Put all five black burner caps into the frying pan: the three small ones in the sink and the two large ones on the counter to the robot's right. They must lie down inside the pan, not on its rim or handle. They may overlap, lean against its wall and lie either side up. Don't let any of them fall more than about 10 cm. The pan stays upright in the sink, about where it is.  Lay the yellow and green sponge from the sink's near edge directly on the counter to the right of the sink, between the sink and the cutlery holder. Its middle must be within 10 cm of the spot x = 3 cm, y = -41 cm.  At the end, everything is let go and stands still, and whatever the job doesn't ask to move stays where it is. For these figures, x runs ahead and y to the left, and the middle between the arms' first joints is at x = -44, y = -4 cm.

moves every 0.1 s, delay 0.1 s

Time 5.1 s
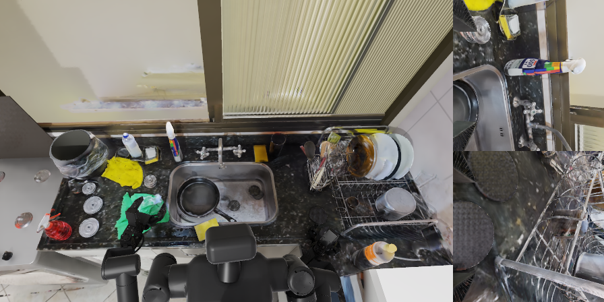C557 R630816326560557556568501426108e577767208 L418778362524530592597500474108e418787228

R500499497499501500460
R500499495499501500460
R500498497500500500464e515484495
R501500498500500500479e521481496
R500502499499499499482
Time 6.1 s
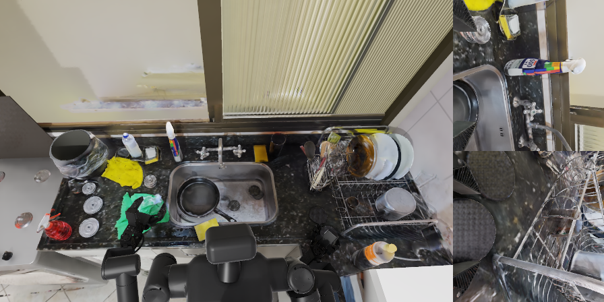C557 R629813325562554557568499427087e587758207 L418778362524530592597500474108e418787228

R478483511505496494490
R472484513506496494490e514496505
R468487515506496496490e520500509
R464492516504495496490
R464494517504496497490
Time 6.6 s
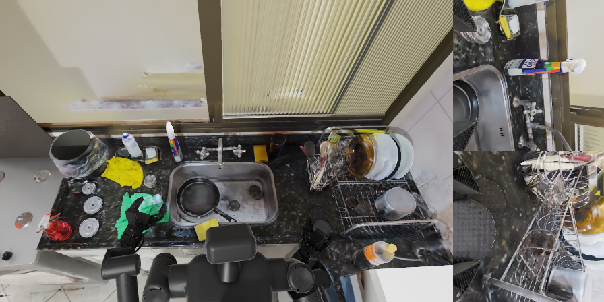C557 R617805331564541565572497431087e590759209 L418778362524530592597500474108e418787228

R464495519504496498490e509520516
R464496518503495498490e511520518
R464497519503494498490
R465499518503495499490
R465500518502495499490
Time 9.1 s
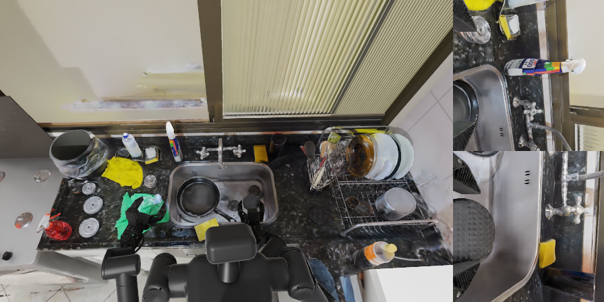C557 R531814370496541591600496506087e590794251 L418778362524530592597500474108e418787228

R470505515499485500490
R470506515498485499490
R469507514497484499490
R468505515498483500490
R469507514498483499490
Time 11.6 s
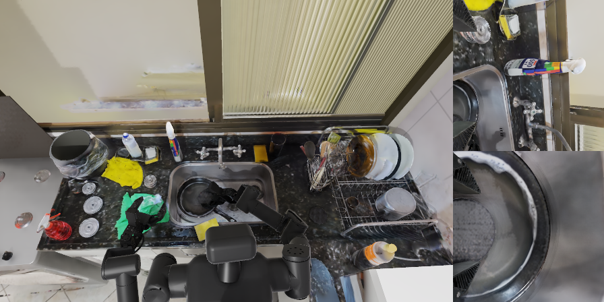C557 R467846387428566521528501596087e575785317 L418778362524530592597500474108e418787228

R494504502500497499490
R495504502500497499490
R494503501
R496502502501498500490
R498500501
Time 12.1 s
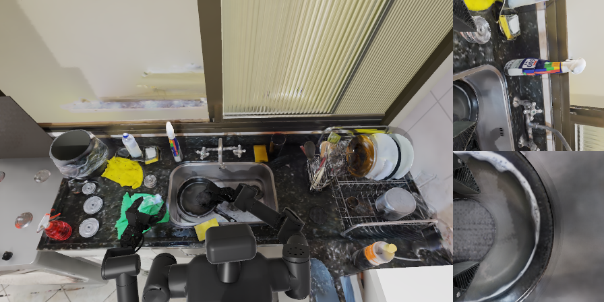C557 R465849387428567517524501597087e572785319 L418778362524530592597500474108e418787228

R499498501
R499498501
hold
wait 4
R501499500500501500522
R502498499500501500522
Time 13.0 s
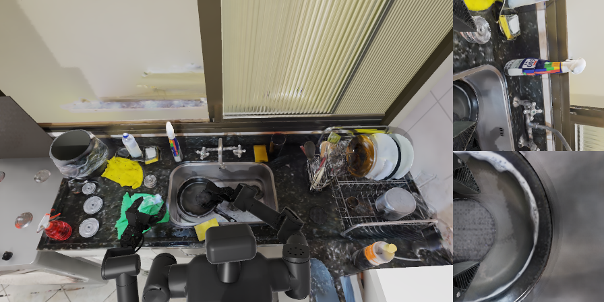C557 R465848388428567518524500597089e573785318 L418778362524530592597500474108e418787228

R510488494500507500519
R519480491500513500510
R523477488500514501500
R527479489500514501500
R530483490500514501500
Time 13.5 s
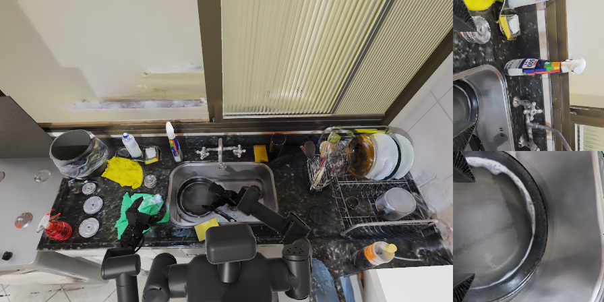C557 R473839385432566532542499591108e580788311 L418778362524530592597500474108e418787228

R531484490500513501500
R532487490500513501500
R533487492501514501500
R534489491500514501500
R534490491500513502500
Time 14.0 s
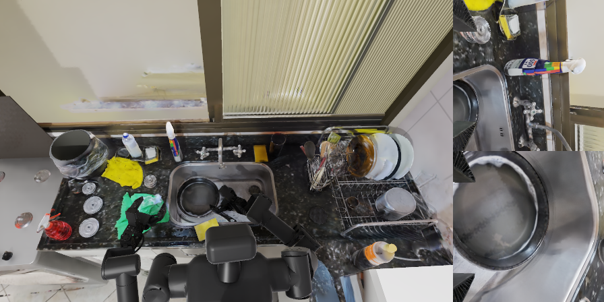C557 R489830381441564549563499578108e586793297 L418778362524530592597500474108e418787228

R535491492501513502500
R535492492501514501500
R535492491500513500500
R534492491501513501500
R534491492501513501500e499506464
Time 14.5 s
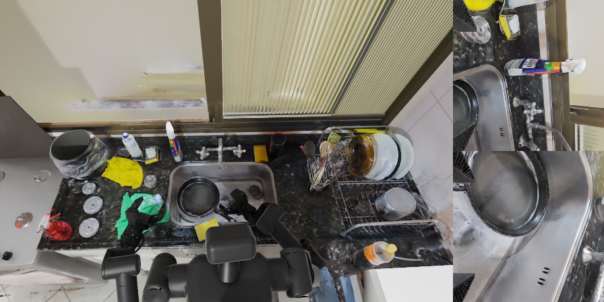C557 R506824379453561564580498561108e589796282 L418778362524530592597500474108e418787228

R533493490500513501500e496505465
R534491492501513501500
R534492491501513501500
R535493491501513501500
R534493490501512500500
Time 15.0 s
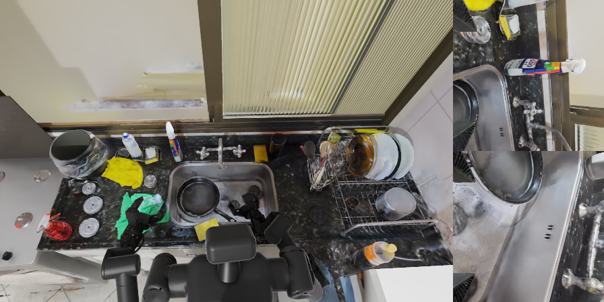C557 R523819376468559574591498541108e588798266 L418778362524530592597500474108e418787228

R534493490501512500500
R534492490501512501500
R535492491500513501500
R535492491500513500500
R534492491501512500500e499495479
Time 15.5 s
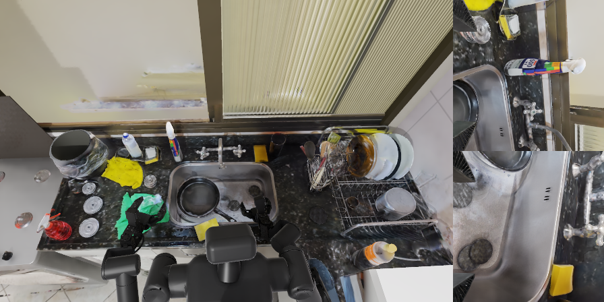C557 R540814372485557581598498520108e586797254 L418778362524530592597500474108e418787228

R534493491501512500500e503493479
R536494491500511499500
R535493491500511499500
R536493491501512500500
R535494490501512500500e504492483
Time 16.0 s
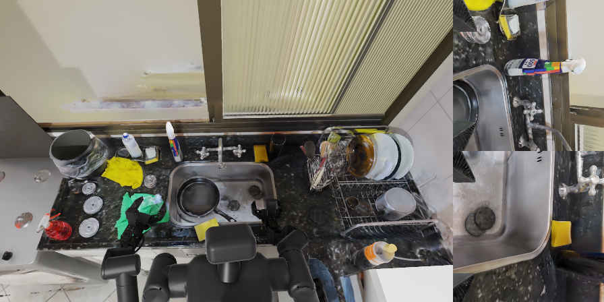C557 R557810369501555584600498500108e585795245 L418778362524530592597500474108e418787228

R536495490500512500500e508491486
R535495490500510499500
R536494491500510499500
R536495490500511500500
R537495491500511500500e509491490
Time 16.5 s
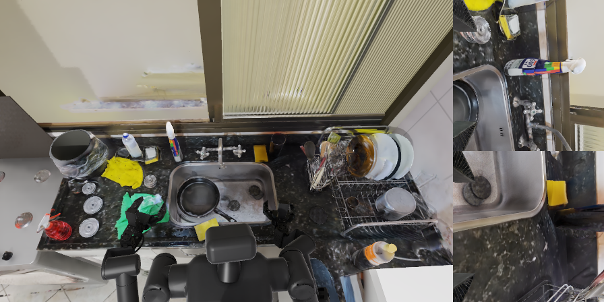C557 R574807365517554582598499480108e585792238 L418778362524530592597500474108e418787228

R536496490500511500500e515489491
R538498490499511498500
R536499490499510499500
R536500490499510500500e509491491
R537502490499511500500e513488491
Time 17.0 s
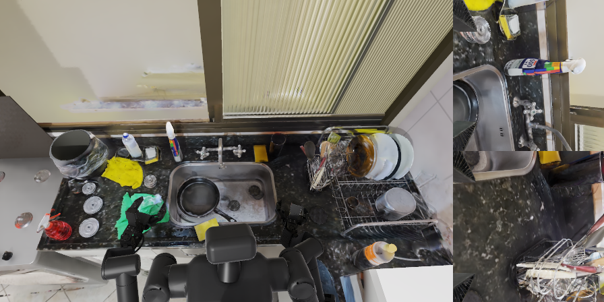C557 R592804360532554578592500462108e587789235 L418778362524530592597500474108e418787228

R537504490499510499500
R536505490499510500500
R535508489499510501500
R535509489499511501500e507492494
R521507492499507500500e513490495
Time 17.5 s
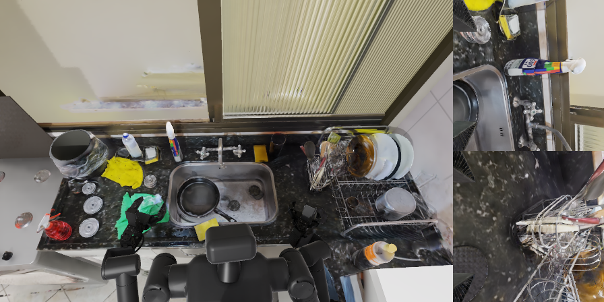C557 R609807356545555571584501445108e589786232 L418778362524530592597500474108e418787228

R517509493498505500500
R518511493498505501500
R520511493498506501500
R512507495499504500500
R509506497500503500500e508494498
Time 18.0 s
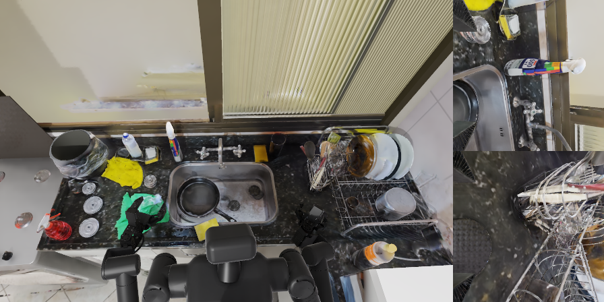C557 R617810353551556565579500439108e591784230 L418778362524530592597500474108e418787228

R508508497499503501500e509493498
R507510495498503500500
R506507496
R505506497499502501500
R506507496
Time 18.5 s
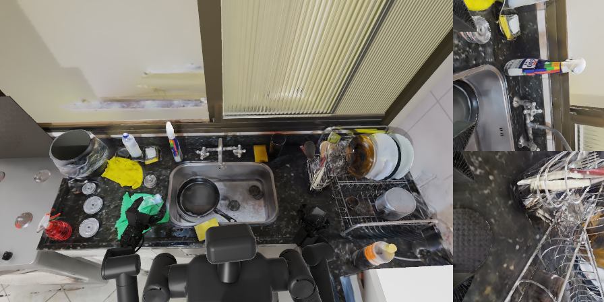C557 R621814352553557563576501435108e592783230 L418778362524530592597500474108e418787228

R506505497499502500500e506496500
R506505497499503500500e507495499
R502505498
R500503498
hold
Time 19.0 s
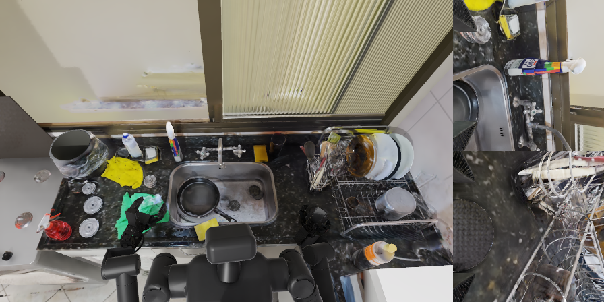C557 R623815352554558561574501433108e594782230 L418778362524530592597500474108e418787228

hold
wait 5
R501501499500500500464
R501502498500500500464
R501502498500500500468
R500502498500500500481
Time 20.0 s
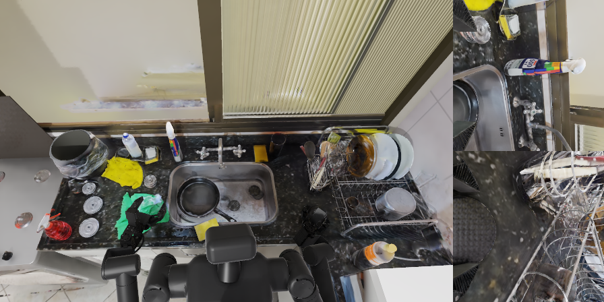C557 R623815351554558561574500433091e594782229 L418778362524530592597500474108e418787228

R500501499500500500482
R500501499500500501482e505496499
R497499499e505497500
R495496499500500499490
R489489501501500498490
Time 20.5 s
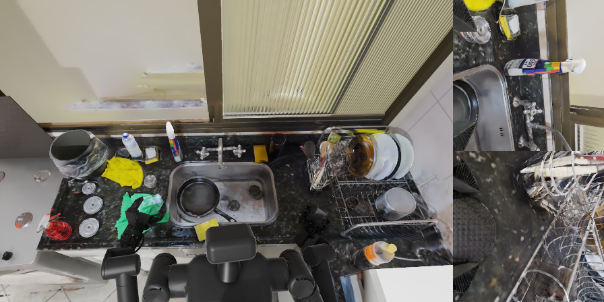C557 R622815351555557561574500433091e594781229 L418778362524530592597500474108e418787228

R484484502501501498490
R477480505502500498490
R471478507503498498490
R467481507502497498490
R465484507502496498490
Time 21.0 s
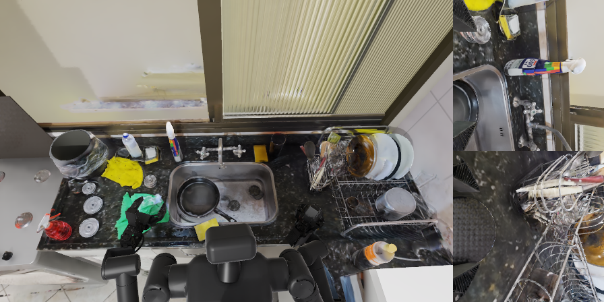C557 R612807351558554561574497433091e594784232 L418778362524530592597500474108e418787228

R463488509502494499490
R463491509501493500490
R463494509501492500490
R463496510501492500490e490512511
R462500509500491500490e488512511
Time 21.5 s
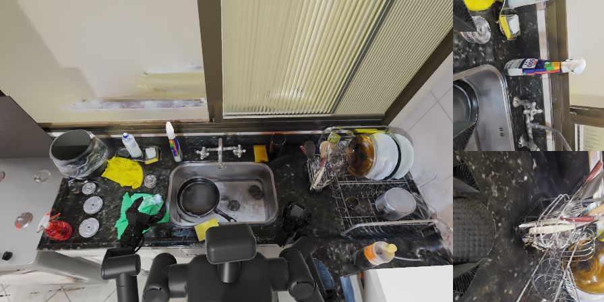C557 R594803355551552568581496442091e592788238 L418778362524530592597500474108e418787228

R463500510500491501490
R463502510500490501490
R464502510500490501490
R463505509500489501490
R464506509500489501490e495506508
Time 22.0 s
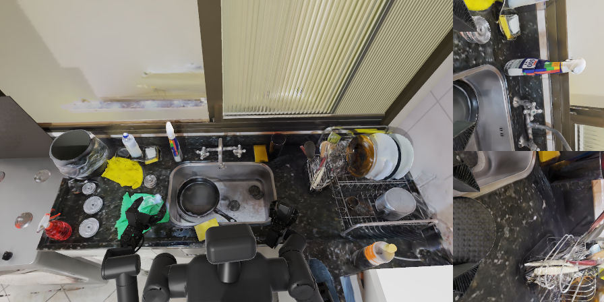C557 R576804360539552576590496457091e590792243 L418778362524530592597500474108e418787228

R464508509499489501490e495506508
R464508509499489501490
R465508510500488501490
R465509509499487501490
R466509509499487501490
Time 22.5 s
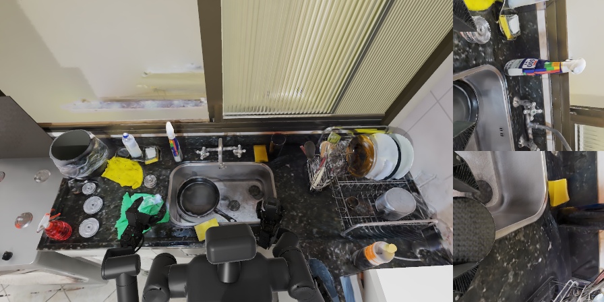C557 R558809364522554581597497476091e590793248 L418778362524530592597500474108e418787228

R466509510499487501490
R467509509499488500490
R466509509499487500490
R466510510499486501490
R467510510499487501490
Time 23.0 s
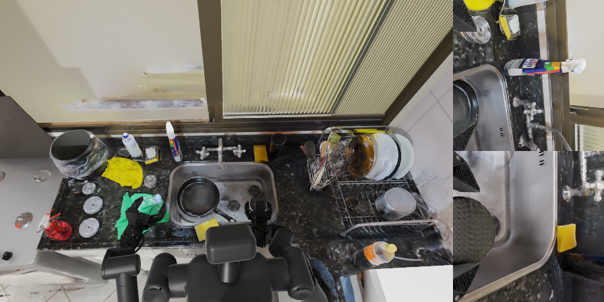C557 R541814368501556583600497500091e592795256 L418778362524530592597500474108e418787228

R467510510499487500490
R466509510499486500490
R468509510499486500490
R468509510499486501490
R467510509499487501490
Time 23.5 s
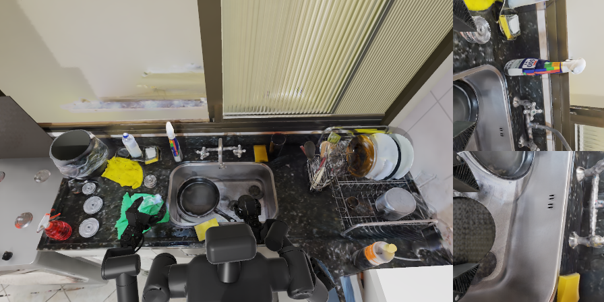C557 R524820372481558579597499525091e593796267 L418778362524530592597500474108e418787228

R468510510499487500490e496502523
R467510509499486500490
R467508510499486500490
R467509510499486500490
R468509510499487499490
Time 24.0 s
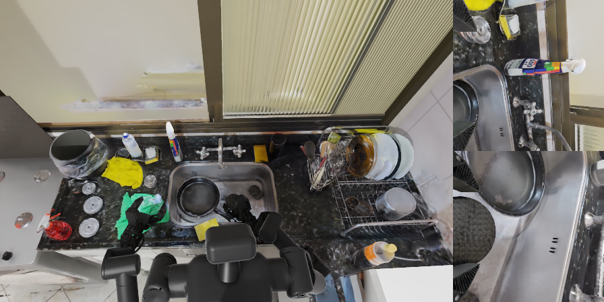C557 R507826376462560570588500548091e592796279 L418778362524530592597500474108e418787228

R468509510499487499490
R466508510499487500490
R467508510499487500490
R466508509499487500490
R466509509499487499490
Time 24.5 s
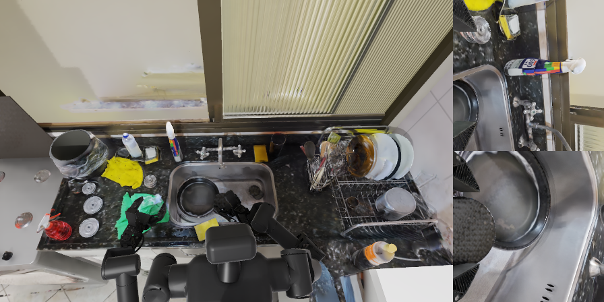C557 R491832380447563557574501567091e588794294 L418778362524530592597500474108e418787228

R466509508499487499490
R466509508500488499490e482496525
R466509508500488499490e480495524
R465511506499488499490
R466511508499488499490
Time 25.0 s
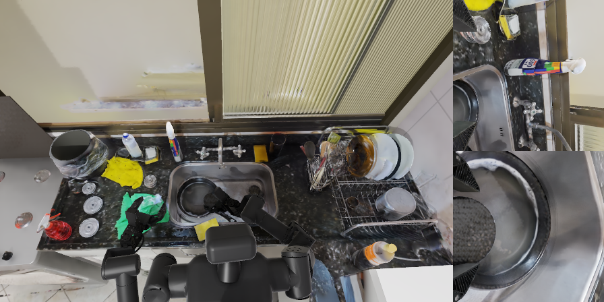C557 R474839382438566542557501582091e580791307 L418778362524530592597500474108e418787228

R466511506499488499490
R467512506500488498490
R480506504500493499490
R483505504500494499490
R480508503500493499490
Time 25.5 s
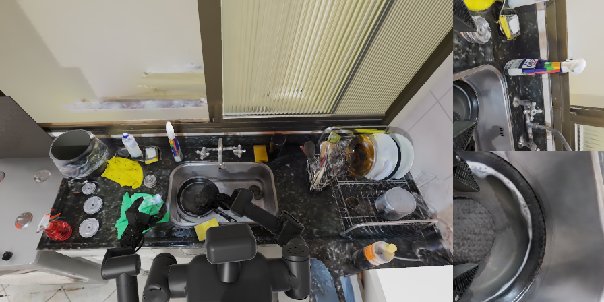C557 R462845384434568530542501591091e571787316 L418778362524530592597500474108e418787228

R478508502500493499490
R487503502500496499490
R491503502500497499490
R490504501500496500490
R489504501500496500490
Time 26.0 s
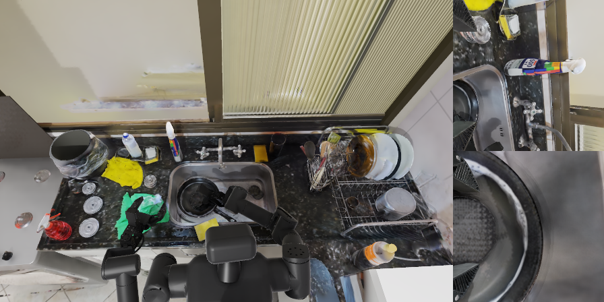C557 R455848385433570524534501594091e565784321 L418778362524530592597500474108e418787228

R491502502e493492510
R491501501500498500490e494491510
R493502502500497499490
R492502501500497499490
R492501501
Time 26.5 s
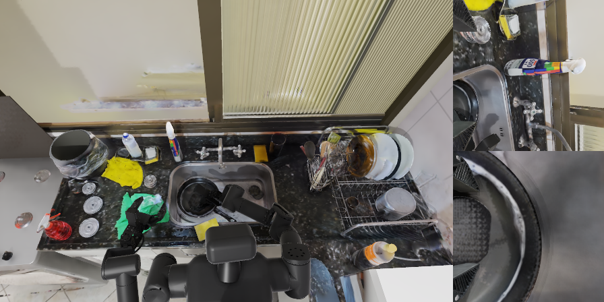C557 R452851385433571521530501595091e561782324 L418778362524530592597500474108e418787228

R494500501
R497499501
R498498501
R498497500
R498497500
R498498500
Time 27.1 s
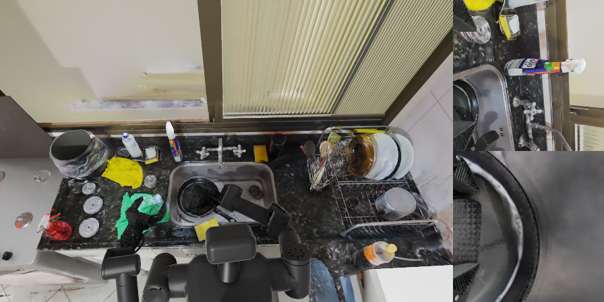C557 R450851385433571520529500596091e559781324 L418778362524530592597500474108e418787228

hold
hold
hold
hold
R501499499500499500518
R501497499500499499518
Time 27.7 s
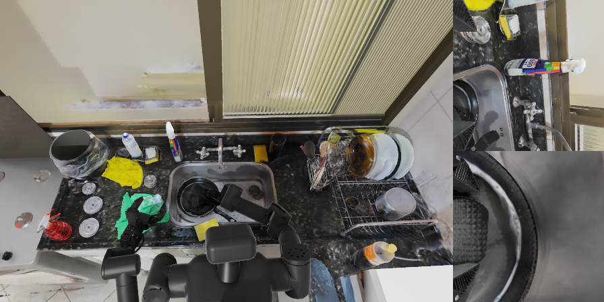C557 R450850385432571520529501596092e560780325 L418778362524530592597500474108e418787228

R504487492499497496516
R508478486497494493508
R507470485498493493500
R508469487499494493500
R508470485499493493500
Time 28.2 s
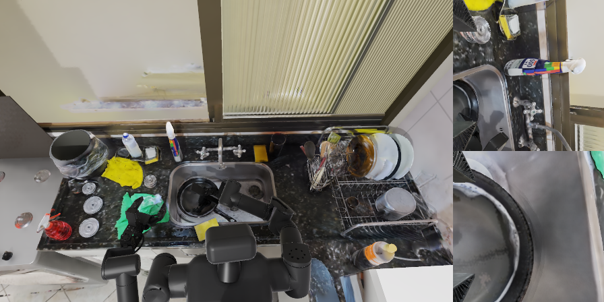C557 R452840378439578511520502598108e561775330 L418778362524530592597500474108e418787228

R509469486499493493500
R509470486499494493500
R509471486499494493500
R509471485500493493500e500472516
R509471484500492493500e500469516
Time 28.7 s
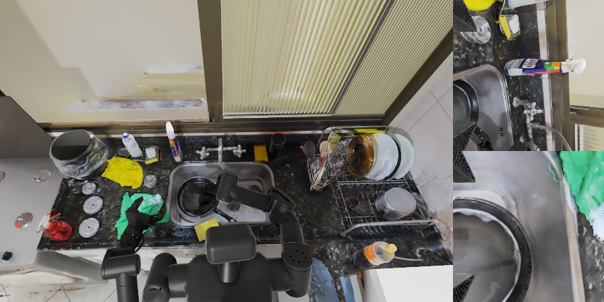C557 R456826368448585501508504600108e561765336 L418778362524530592597500474108e418787228

R512474485501492493500
R513475483500492494500
R514478479500492494500
R515479480500492494500
R515482477500491494500e505468510
